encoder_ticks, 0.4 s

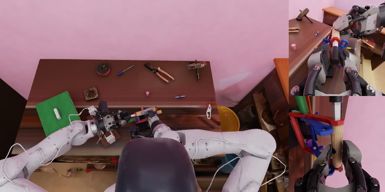R joints 12 -51 -16 -128 -68 0 62, 442 -10 197, 77 40 -51, 48 17 86, 21. L joints 16 -28 8 -101 17 -32 25, 418 83 194, 31 -95 2, -92 -29 27, 18. Camera 78 14 1111, 45 -2 -90, -1 -100 1
2181,1469,1866,589,1276,2050,2750,21,2230,1734,2140,895,2242,1681,2334,18

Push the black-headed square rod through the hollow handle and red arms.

2181,1469,1866,589,1277,2049,2749,0,2229,1720,2139,898,2236,1691,2328,0
